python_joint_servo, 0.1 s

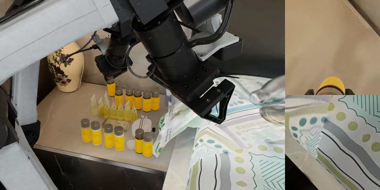R joints -12 76 99 -83 -7 -11, 276 -185 315, 51 2 -86, 3 -100 0, 98. L joints 16 106 81 -56 -28 -77, 336 327 102, 0 49 -87, 100 7 4, 23. Camera -34 -539 615, 42 74 -53, 87 -49 0
right.servo_j([-0.206, 1.323, 1.726, -1.448, -0.120, -0.197])
right.gripper.move(0.098)
left.servo_j([0.272, 1.843, 1.406, -0.982, -0.491, -1.339])
left.gripper.move(0.023)

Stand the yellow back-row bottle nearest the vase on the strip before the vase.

left.servo_j([0.282, 1.770, 1.365, -0.970, -0.488, -1.220])
left.gripper.move(0.013)
